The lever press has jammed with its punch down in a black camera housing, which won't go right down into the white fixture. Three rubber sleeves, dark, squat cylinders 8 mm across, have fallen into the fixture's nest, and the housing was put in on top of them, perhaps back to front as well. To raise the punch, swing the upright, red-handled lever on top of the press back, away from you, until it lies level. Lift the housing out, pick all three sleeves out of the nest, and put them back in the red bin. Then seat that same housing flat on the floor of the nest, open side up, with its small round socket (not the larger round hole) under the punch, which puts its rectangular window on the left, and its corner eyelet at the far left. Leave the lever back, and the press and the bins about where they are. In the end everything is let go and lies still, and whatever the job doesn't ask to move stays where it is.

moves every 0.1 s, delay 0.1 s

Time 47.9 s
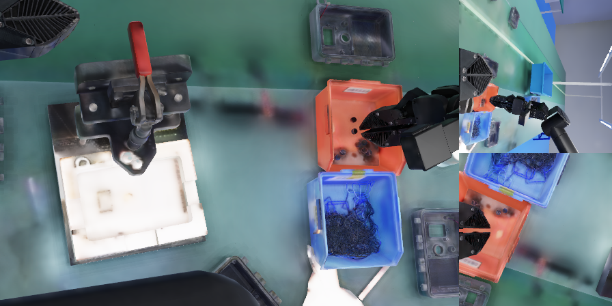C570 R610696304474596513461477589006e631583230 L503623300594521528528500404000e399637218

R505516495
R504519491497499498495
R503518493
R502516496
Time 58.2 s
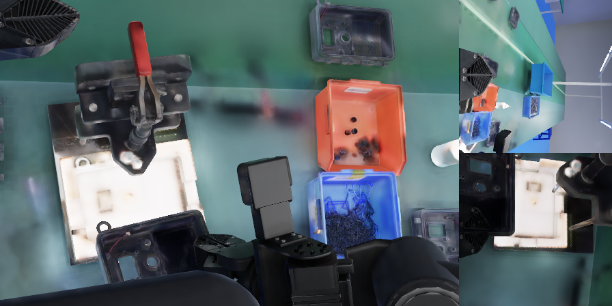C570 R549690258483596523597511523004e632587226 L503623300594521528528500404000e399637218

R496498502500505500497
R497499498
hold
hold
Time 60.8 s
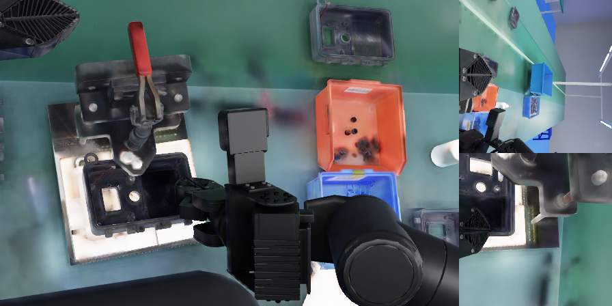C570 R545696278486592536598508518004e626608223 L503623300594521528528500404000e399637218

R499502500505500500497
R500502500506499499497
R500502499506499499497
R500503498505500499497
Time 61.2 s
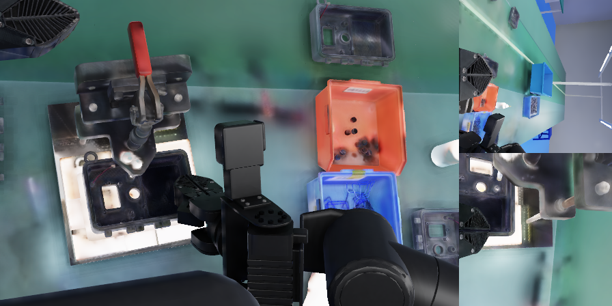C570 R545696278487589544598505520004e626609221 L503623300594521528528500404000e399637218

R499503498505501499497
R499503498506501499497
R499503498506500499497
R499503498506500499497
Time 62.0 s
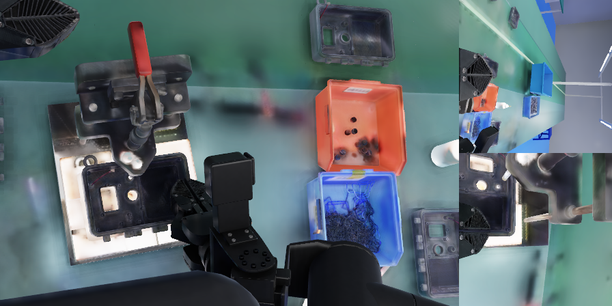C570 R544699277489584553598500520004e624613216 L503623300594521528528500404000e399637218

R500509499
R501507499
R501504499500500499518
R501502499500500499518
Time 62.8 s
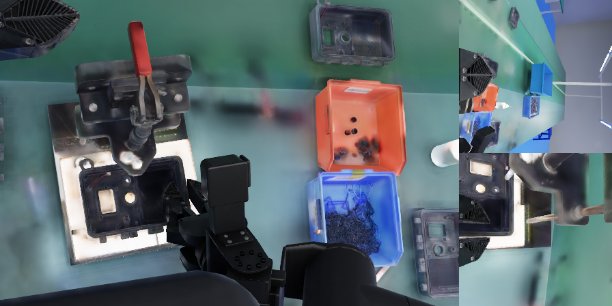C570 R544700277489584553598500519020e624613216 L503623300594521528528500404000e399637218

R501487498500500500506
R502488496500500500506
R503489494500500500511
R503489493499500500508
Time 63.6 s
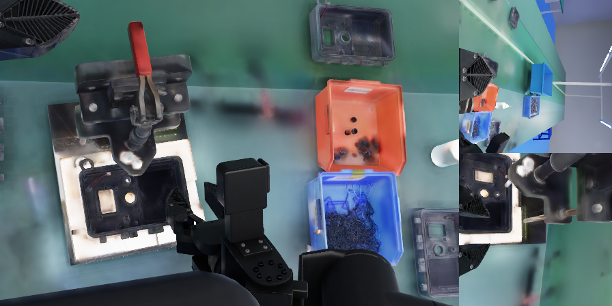C570 R546689274489584554598500519039e628605218 L503623300594521528528500404000e399637218

R502494495499499500505
R501499497
hold
hold
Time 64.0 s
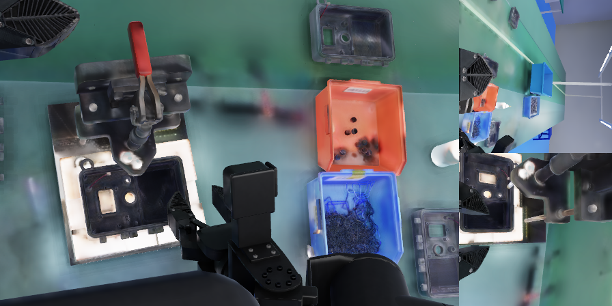C570 R546688273489584553598500520044e629602219 L503623300594521528528500404000e399637218

hold
hold
hold
hold
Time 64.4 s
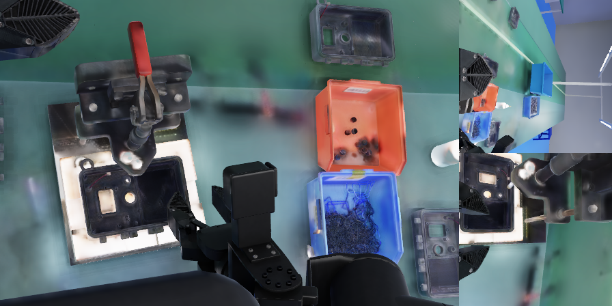C570 R546688273489584553598500520044e629602219 L503623300594521528528500404000e399637218

hold
hold
hold
hold
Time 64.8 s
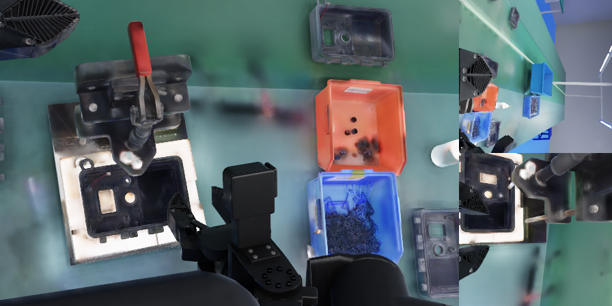C570 R546688273489584553598500520044e629602219 L503623300594521528528500404000e399637218

hold
hold
hold
hold
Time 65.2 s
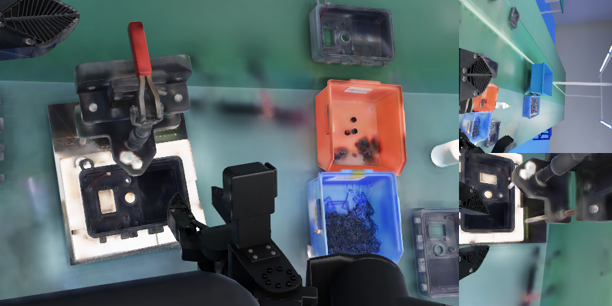C570 R546688273489584553598500520044e629602219 L503623300594521528528500404000e399637218

done
